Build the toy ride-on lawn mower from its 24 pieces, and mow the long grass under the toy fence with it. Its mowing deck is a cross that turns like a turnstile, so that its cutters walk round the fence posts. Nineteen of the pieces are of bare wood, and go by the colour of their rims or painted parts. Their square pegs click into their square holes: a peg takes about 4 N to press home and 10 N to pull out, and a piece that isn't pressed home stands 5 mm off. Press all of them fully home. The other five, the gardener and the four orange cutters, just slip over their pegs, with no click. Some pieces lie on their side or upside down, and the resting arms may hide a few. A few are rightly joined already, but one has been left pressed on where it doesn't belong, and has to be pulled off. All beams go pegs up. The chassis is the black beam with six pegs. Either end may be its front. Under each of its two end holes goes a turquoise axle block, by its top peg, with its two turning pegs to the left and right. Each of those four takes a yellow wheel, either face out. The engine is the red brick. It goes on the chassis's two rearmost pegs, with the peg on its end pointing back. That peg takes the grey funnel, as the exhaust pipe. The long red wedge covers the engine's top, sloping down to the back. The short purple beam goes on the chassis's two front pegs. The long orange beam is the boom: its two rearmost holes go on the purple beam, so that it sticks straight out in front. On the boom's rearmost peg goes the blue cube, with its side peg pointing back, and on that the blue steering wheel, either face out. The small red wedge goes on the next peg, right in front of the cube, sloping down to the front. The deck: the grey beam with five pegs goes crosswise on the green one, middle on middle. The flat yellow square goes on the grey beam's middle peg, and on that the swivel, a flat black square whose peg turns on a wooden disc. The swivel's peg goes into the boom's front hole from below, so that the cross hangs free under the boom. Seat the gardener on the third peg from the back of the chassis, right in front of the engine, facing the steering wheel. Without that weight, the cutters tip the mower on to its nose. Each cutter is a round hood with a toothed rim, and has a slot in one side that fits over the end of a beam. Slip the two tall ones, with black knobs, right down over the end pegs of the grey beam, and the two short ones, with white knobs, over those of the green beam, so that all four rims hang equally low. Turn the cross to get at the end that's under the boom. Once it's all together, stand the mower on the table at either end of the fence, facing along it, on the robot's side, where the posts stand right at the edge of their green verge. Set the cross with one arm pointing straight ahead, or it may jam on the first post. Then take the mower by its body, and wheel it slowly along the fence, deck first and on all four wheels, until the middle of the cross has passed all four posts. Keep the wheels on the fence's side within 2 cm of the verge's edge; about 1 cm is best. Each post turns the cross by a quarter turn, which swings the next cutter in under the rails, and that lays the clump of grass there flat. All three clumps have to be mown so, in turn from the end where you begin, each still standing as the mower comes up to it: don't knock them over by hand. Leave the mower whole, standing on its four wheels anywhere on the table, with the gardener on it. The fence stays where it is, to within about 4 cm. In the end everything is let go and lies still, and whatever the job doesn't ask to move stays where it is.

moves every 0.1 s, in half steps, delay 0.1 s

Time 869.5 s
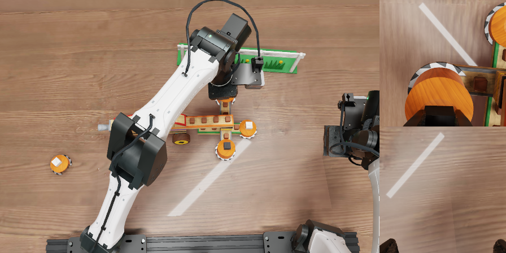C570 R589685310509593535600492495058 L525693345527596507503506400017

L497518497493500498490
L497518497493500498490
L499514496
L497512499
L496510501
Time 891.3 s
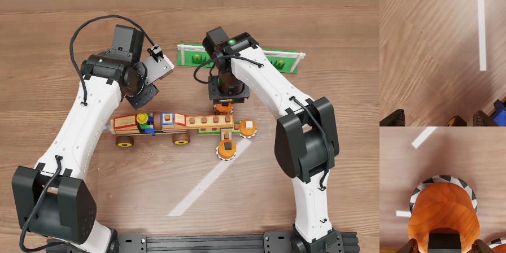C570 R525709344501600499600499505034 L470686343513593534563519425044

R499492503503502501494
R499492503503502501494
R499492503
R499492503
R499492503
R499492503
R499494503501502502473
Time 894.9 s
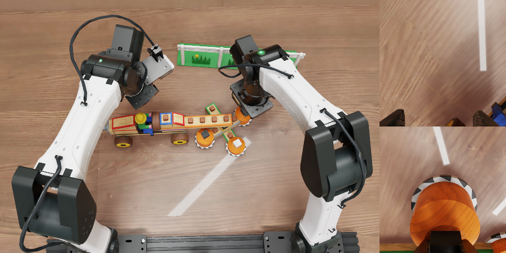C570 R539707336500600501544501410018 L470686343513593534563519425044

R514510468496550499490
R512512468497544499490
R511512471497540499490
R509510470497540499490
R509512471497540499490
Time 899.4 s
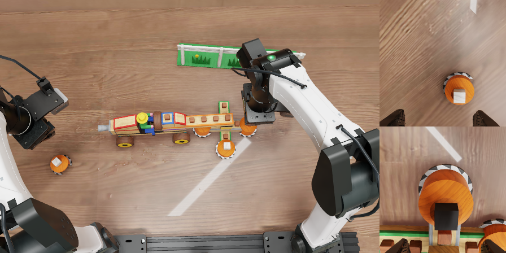C570 R541700329500600500505500400044 L414679313510598519571507430044

L468506424498498488500
L485506444499502490500
L494526451501504491500
L498546452501504489500
L493556449501500489500
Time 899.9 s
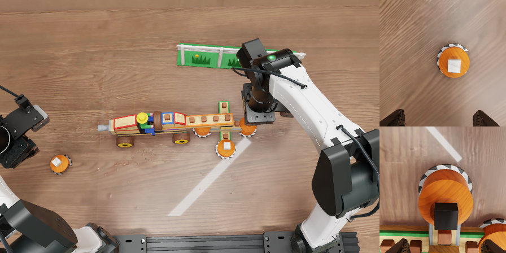C570 R541700329500600500505500400044 L405683301513598518574502433044

L503538465501502491500
L514538480502504493500
L520540491504506494500
L521544488502504493500
L523538488501502491500
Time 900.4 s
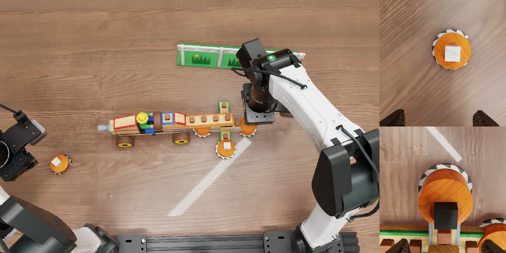C570 R541700329500600500505500400044 L403691298513597518574502433044

L521528488500502494500
L524526490500502494500
L523524492500502494500
L525526494499502492500
L526526495499502492500
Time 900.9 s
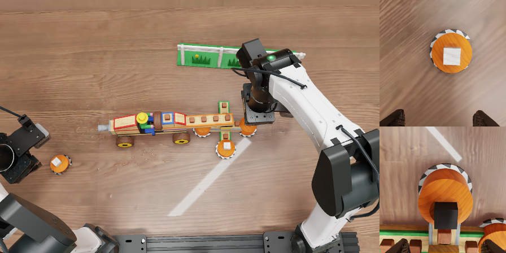C570 R541700329500600500505500400044 L403695298513597519574503433044

L528528495499504492500
L530524494499502492500
L529520492499502492500
L527516493499502492500
L525512494499502492500
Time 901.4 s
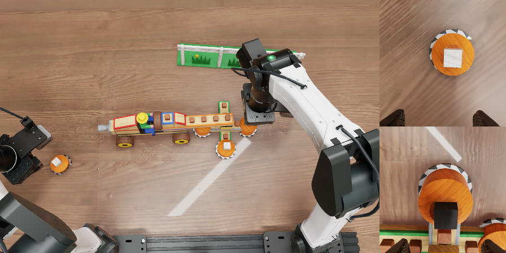C570 R541700329500600500505500400044 L403697298513597519574503433044

L525510494499502492500
L525510494499502492500
L520508495500502494500
L515502499
L509498501
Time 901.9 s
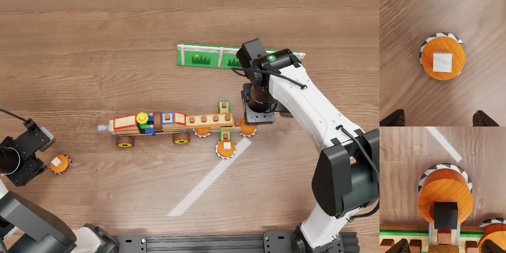C570 R541700329500600500505500400044 L405699297516597519574500433044

L506496500
hold
hold
hold
hold
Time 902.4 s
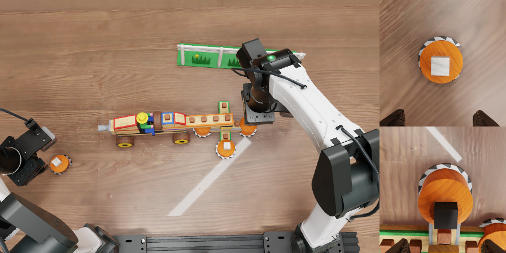C570 R541700329500600500505500400044 L406698298516597519574501433044

hold
L511528507497502497500
L522552514494506496500
L523552511492504494500
L514556504492498494500
L504556501494494496500
L503552497492494496500
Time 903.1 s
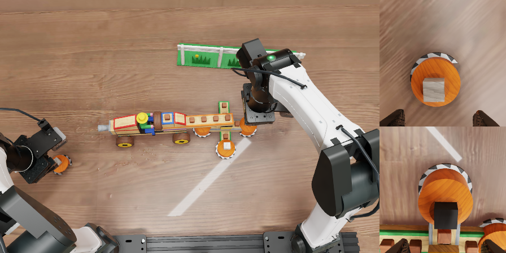C570 R541700329500600500505500400044 L409707300517597519572501430044

L506548498492496494500
L504542501492498496500
L504538499494498496500
L505534496495496498500
L503530497495496498500
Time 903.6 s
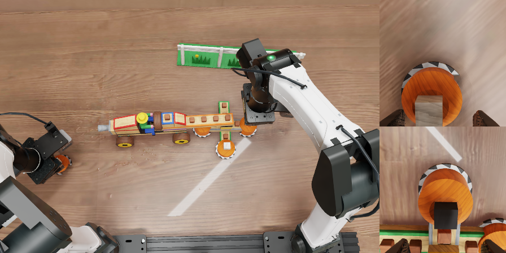C570 R541700329500600500505500400044 L410713301518597518572500431044

L503522497493498498500
L501516497493498498500
L494512500496496499500
L485510501498496501500
L482508502499494503500
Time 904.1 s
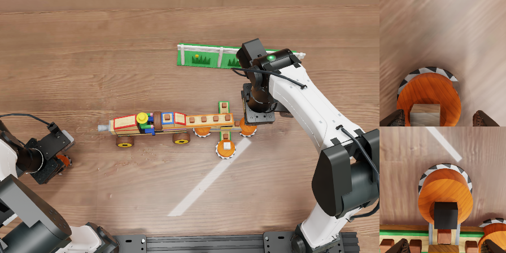C570 R541700329500600500505500400044 L411714301518597519572500431044

L484508501
L487508498498496501494
L487508498498496501494
L489508499
L490508497
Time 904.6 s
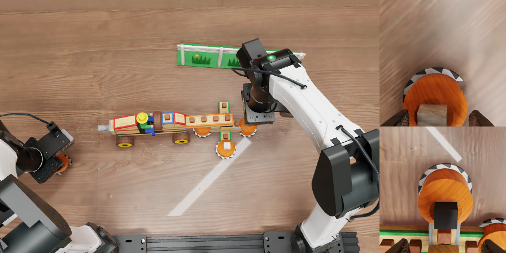C570 R541700329500600500505500400044 L410714302517597520572501431039

L490508497
L490508497
L490506497496496501494
L491502499498498501494
L494500500
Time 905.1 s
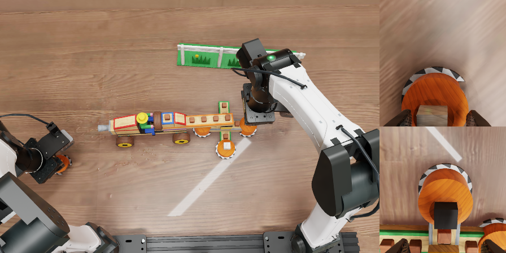C570 R541700329500600500505500400044 L410715301518597519573500432033

L494498500
L494496502
L494496502
L495496504501500502494
L497496503501500502494
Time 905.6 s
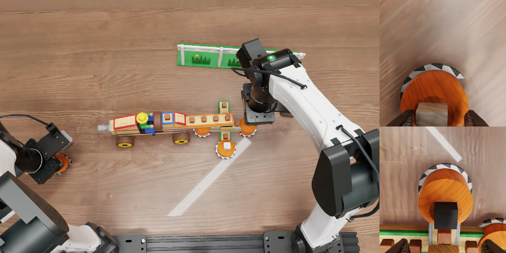C570 R541700329500600500505500400044 L409716301517597518573500432030

L497496503
hold
hold
hold
L500500500500500500473
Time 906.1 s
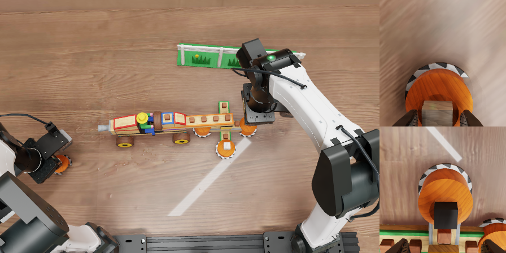C570 R541700329500600500505500400044 L409715301517597518573500432028

L501500502500500500473
L502500499500500500484
L502500499500500500484
L502500499500500500484
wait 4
R519482506508492504500 L496482506503500503490
R538464512516486505500 L491464511506500504490
R561458517523486505500 L489448512506500506490
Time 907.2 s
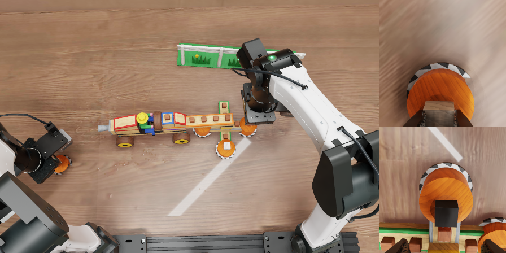C570 R542697330499600503508504400044 L408714302517597518573500432017

R582468518522488503500 L493440511506500506490
R577486514516488499500 L494446508506500506490
R577494510515488495500 L499440504503498503490
R580494511517488494500 L506430498500496500490
R577494510515492495500 L504430501503496501490
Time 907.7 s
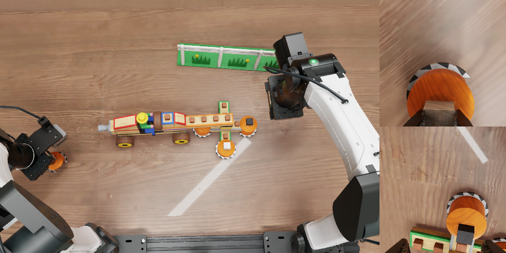C570 R557689334496598520513521403044 L409704301517597517574499433017

R574494507515492493500 L500420506506494504490
R569496504512492492500 L500414506503494503490
R573496503514492491500 L496404508506492504490
R554500503510494492500 L495430510506494506490
R544504500506494494500 L503430514506496506490
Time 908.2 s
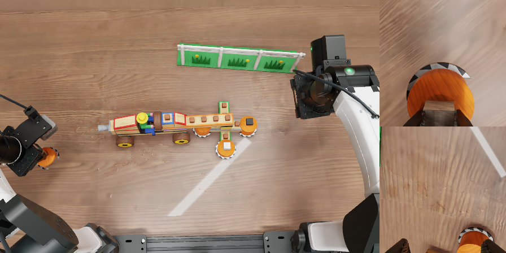C570 R570685336499595532517532407044 L408689302515597519577500437017

R540506501504496494500 L513424513
R547506501506498494500 L515410518
R534506499504498494500 L510436516506500504490
R520510497 L526464533505510502490
R512514498 L549482545502518499490
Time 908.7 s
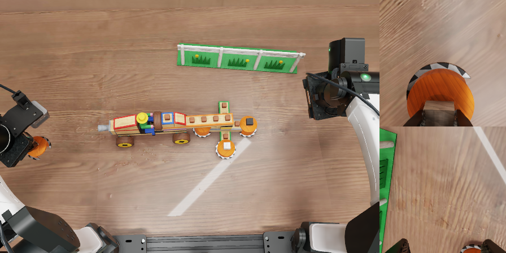C570 R575683336501593537520536409044 L410676304514597520577502437017

R512516498 L564482558500526500490
R512516498 L545490540499516498490
R512514498 L547498539499516498490
R508512499 L555500543499518498490
R504508501 L569498555500524500490
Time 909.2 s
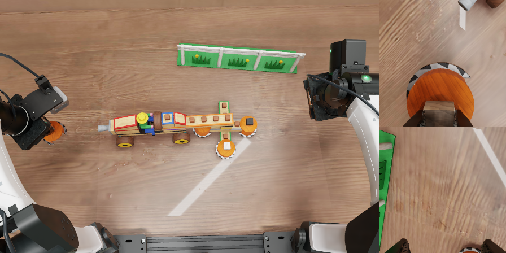C570 R576685336501593537520536409044 L422674314517597518566502425017

R504506499 L549500538500516500490
R502506499 L548500536500516500490
R502504499 L555498543500518500490
L571498552500522500490
L551500538500516500490
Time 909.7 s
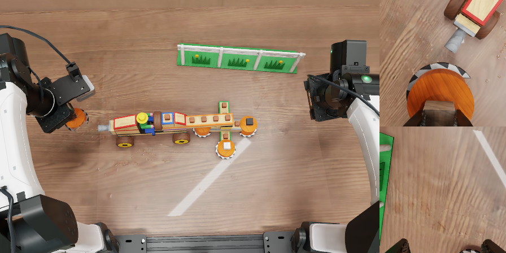C570 R577685336502593536520535409044 L434673322519597515554502416017

L552500535500514500490
L560500539502516499490
L577500546502520499490
L556502534500514500490
L555500532502514499490
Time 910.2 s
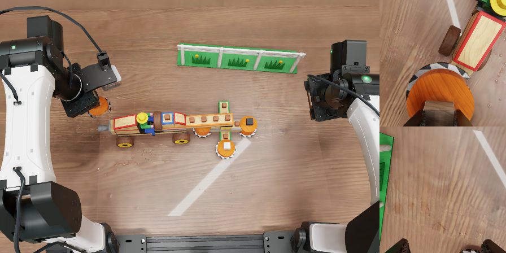C570 R577685336502593536520535409044 L447674329521597512544502410017

L562498534502514499490
L579498539502518499490
L560502528500514500490
L560504526500512500490
L566502526500514500490
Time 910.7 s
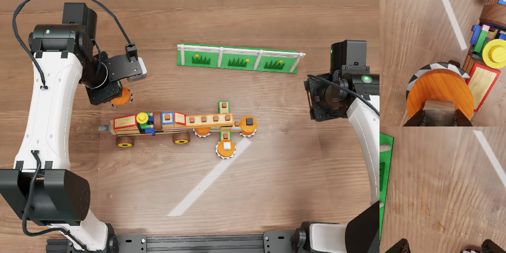C570 R577685336502593536520535409044 L458673335522597511535503406017

L582500529500518500490
L561502519497512499490
L561504517497510499490
L570502519498512501490
L587502521500516500490
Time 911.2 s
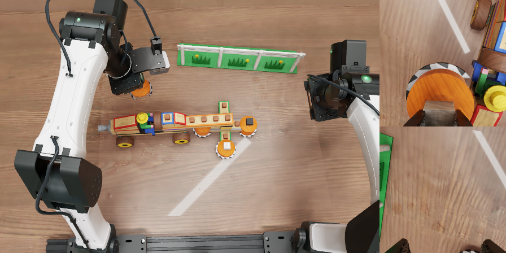C570 R577685336502593536520535409044 L472673341524597510525504403017

L566504514498512501490
L561506511500510500490
L568502513502510499490
L587502513504514499490
L566506509501510497490
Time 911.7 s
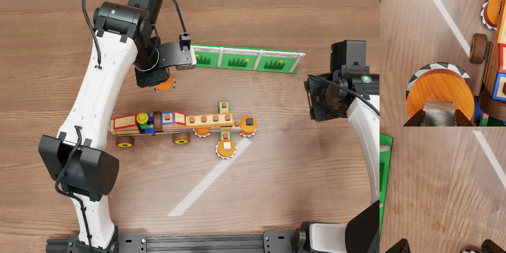C570 R577685336502593536520535409044 L487672345525596511516507401017

L565508505501510497490
L572504507503510497490
L589504506505514496490
L568506500503510497490
L566508501503510497490
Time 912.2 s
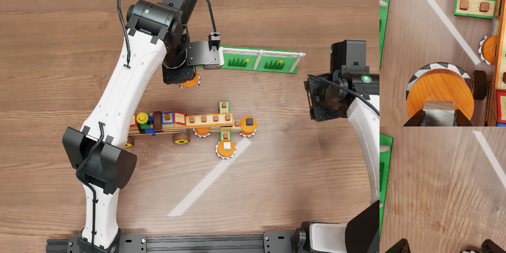C570 R577685336502593536520535409044 L502673345528595511508509401017

L573506505507510496490
L592506505509512495490
L571510499505510496490
L563526500501506497490
L562540502
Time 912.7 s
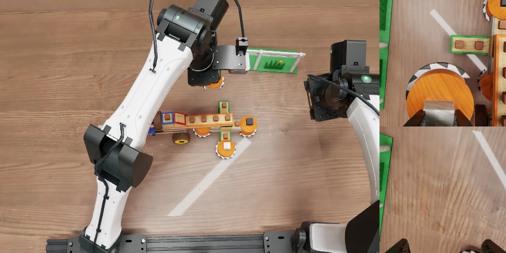C570 R577685336502593536520535409044 L515673346532594513502513401017

L568550502497504499490
L553574495489502504490
L530586496485498507490
L514590497482494510490
L506578492482494510490
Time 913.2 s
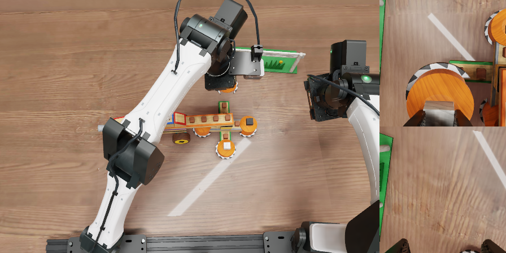C570 R577685336502593536520535409044 L523684347531595510502510401017

L506578492486496509490
L505572490491498505490
L504566488491498505490
L501552483491498505490
L502536489
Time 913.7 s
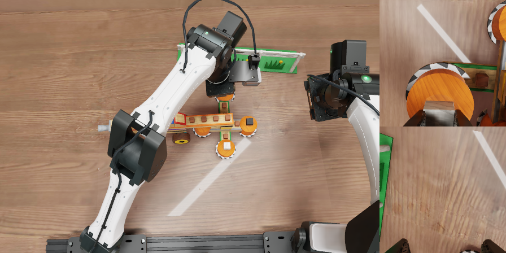C570 R577685336502593536520535409044 L524696347528596506505505400017

L502534489
L502528489
L502526489
L502526487
L502524487
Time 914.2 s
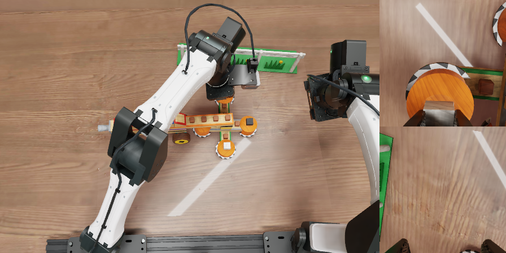C570 R577685336502593536520535409044 L524701347528596505506504400017

L502518489
L502510489
L502506489
L502506489
L502506489
L502504489
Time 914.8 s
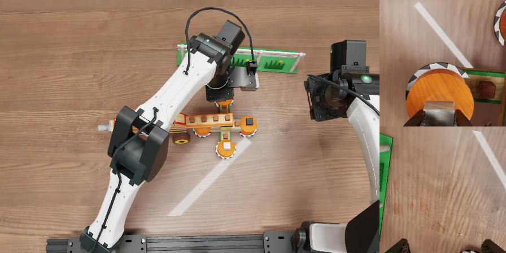C570 R577685336502593536520535409044 L524704347527596505506503400017

L503500490
L504496494
L501494497
L500492500
L500490500
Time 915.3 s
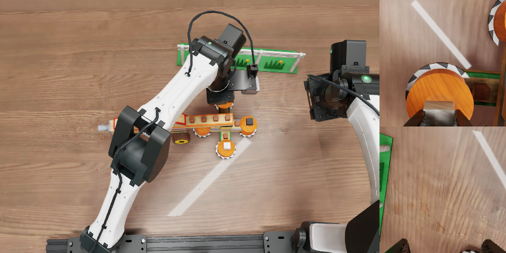C570 R577685336502593536520535409044 L524705345526596503505502400017

L501490502
L501490502
L501492502
L501494502
hold
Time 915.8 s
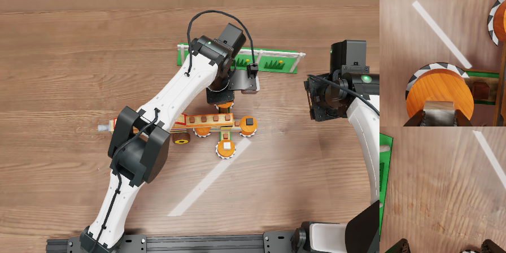C570 R577685336502593536520535409044 L524704345527596504505503400017

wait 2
L502504499500502500490
L504510501500504500490
L504510499
L506516498498506501490
L506522498496508501490
L506522498496508501490
L506522498496508501490
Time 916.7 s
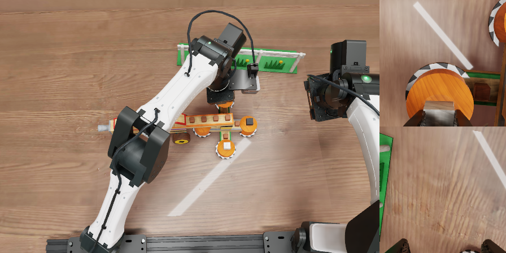C570 R577685336502593536520535409044 L524704346527596504504504400017

L506522498496506501490
L506522498496506501490
L506522498496506501490
L506522498496506501490
L506522498496504501490
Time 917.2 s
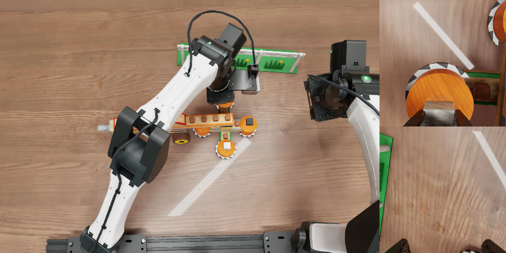C570 R577685336502593536520535409044 L524704346527596504502504400017

L504520499
L503516497
L502508499
hold
hold
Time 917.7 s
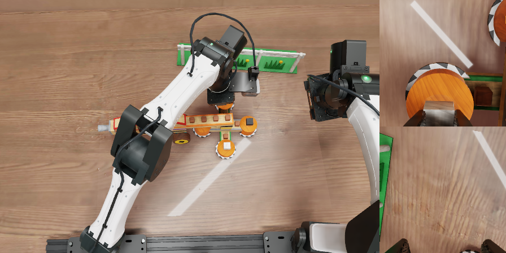C570 R577685336502593536520535409044 L525707346526596503501503400017

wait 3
L499504498
L499508498498500501490
L497512499
L497516499496500501490
L497516499497500503490
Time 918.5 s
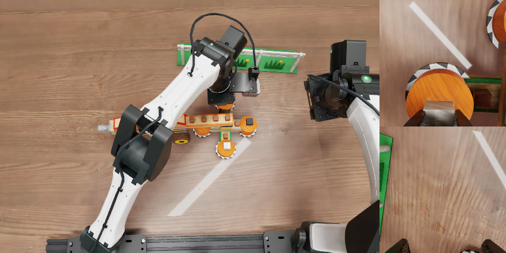C570 R577685336502593536520535409044 L525708345527596502501501400017

L497516499
L497508499496500501490
L497506497
L499506498
L499508496
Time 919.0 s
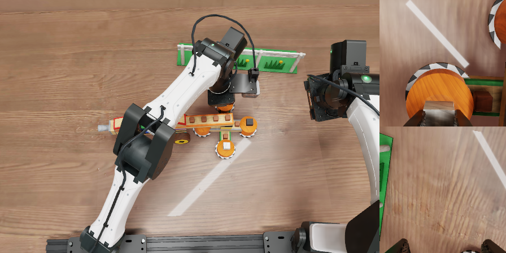C570 R577685336502593536520535409044 L525709345526597500501500400017

L498508494496500501490
L495512491
L496514495
L496516495494498502490
L492520496
L492522501498498501490
L491514503
L487510500
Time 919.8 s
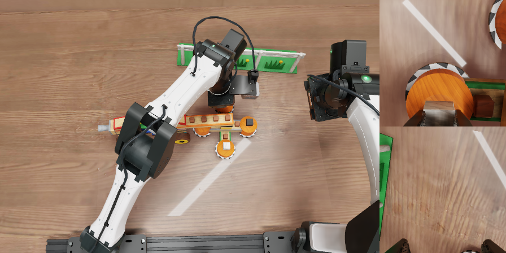C570 R577685336502593536520535409044 L525712345526597499501499400017

L487510500502498499490
L489510499
L486504496
L487496498
L487494498
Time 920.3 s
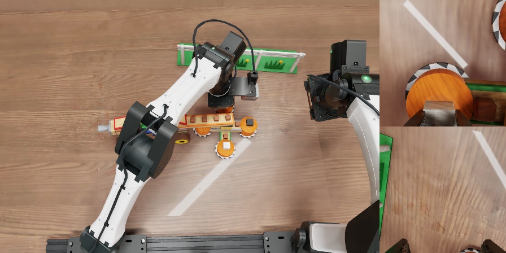C570 R577685336502593536520535409044 L525714345526597499500499400017

L490490497
L493488498
L494490500
L496492501
L497498503
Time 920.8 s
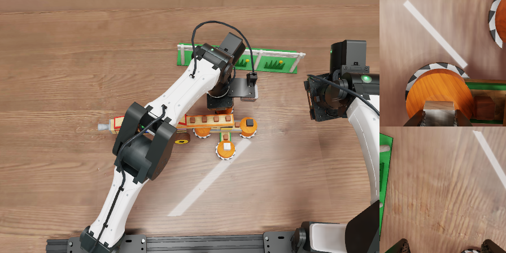C570 R577685336502593536520535409044 L525713344527596499500499400017

L497500503
L496502501
L496502501
L496502501
L496502501
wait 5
L498500501500498500528
L499500503500498500528
L501498502500500500520
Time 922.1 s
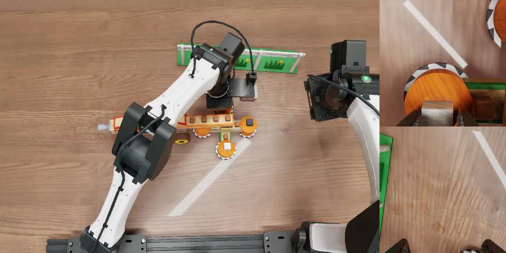C570 R577685336502593536520535409044 L524714344526597499501499400043

L503496503
L503496503
L503496503
L503496503
L503496503
L503474509506500498500
L501452516507498496500
L495436516509498495500
L490428514507498496500
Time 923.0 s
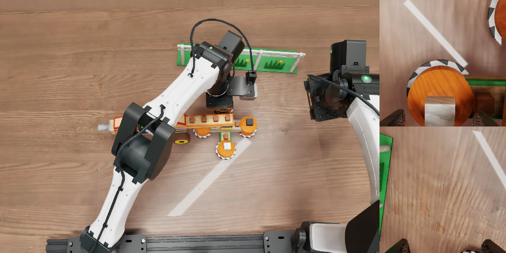C570 R577685336502593536520535409044 L524710345526596500501500400044

L494432502504500499514
L502438495502504499514
L499434492502504499507
L494428496504502501500
L468424481505500509500
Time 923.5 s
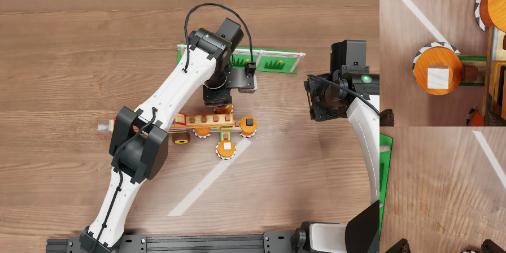C570 R577685336502593536520535409044 L521698343524597498502497400058

L445420468505498515500
L431430460506498519500
L427444459507498521500
L426468457503498522500
L445490470500498519500
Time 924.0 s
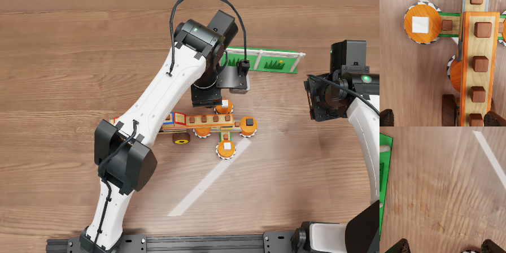C570 R577685336502593536520535409044 L509684335514599501504500400058

L451498472498498520500
L455498473498500518500
L457494472499500515500
L463492477500500513500
L467492477499500511500
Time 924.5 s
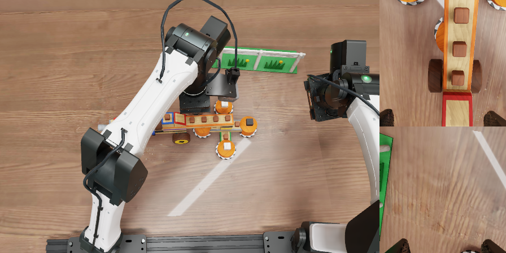C570 R577685336502593536520535409044 L502682331505600501504501400058

L473498482499500509500
L478508486497500510500
L481516487496500508500
L483522489496500508500
L485524488498500505500
